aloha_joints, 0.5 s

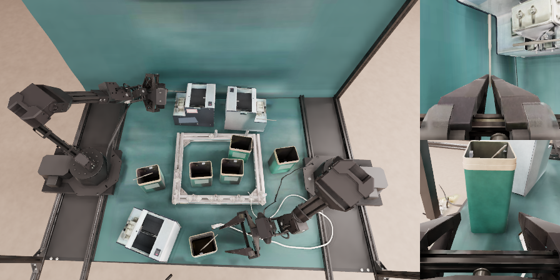R joints 41 32 43 28 -69 -7, -239 -55 68, -25 96 -13, 97 26 1, 69. L joints 56 -2 47 44 -10 24, 342 212 119, 58 -53 -61, -71 2 -70, 1. Camera -315 4 979, 45 1 -89, 4 -100 1
[0.978, -0.040, 0.817, 0.767, -0.174, 0.419, 0.02, 0.719, 0.565, 0.756, 0.489, -1.209, -0.120, 0.99]

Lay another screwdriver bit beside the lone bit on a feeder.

[0.978, -0.039, 0.817, 0.768, -0.174, 0.419, 0.00, 0.713, 0.561, 0.740, 0.485, -1.224, -0.124, 1.00]
